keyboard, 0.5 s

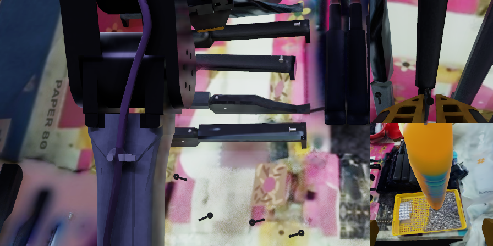R 254 402 271, 10 56 82, 99 1 -12, 93. L -84 657 622, 0 100 5, 3 5 -100, 6. Camera 714, -15 81 57, 98 18 0

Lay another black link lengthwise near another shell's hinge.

L> f2 w2 e4 x5
